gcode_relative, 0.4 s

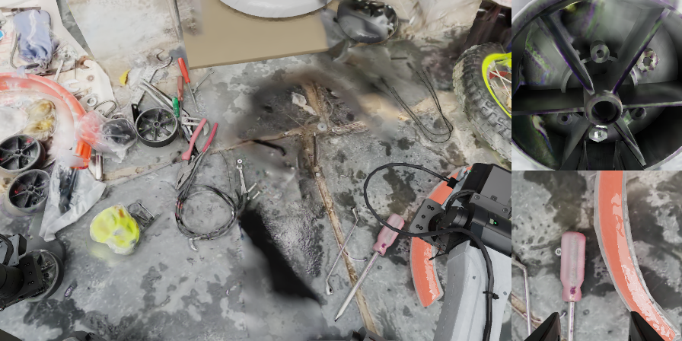R 233 -386 172, 28 -18 -94, -54 -84 0, 42. L 144 423 40, 0 0 -100, 43 -90 0, 18. Camera 51 -50 859, 40 0 -91, -1 -100 0

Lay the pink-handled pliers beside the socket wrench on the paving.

T1 G91 G1 X0.0 Y0.0 Z0.0 A0.0 B0.0 C0.0 S42.9
T2 G91 G1 X-0.9 Y-0.9 Z22.5 A-0.2 B0.1 C-0.1 S17.4
